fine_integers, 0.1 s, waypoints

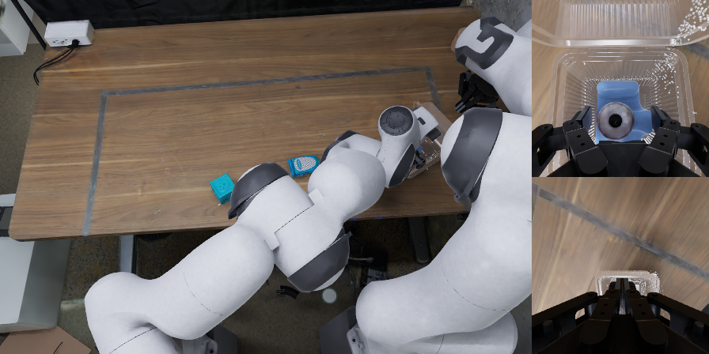R 519 -510 175, 8 16 -98, -90 -42 -14, 1. L 475 -401 23, 21 -38 -90, -88 -47 0, 67. Camera -40 21 1085, 40 -1 -91, -7 -100 -2
51914,-50963,17510,-25086,15821,254,129,47488,-40115,2266,24536,-14707,5601,6677

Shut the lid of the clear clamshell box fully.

51915,-50957,17534,-25150,15814,184,23,47328,-40005,2556,24520,-14586,5567,6617
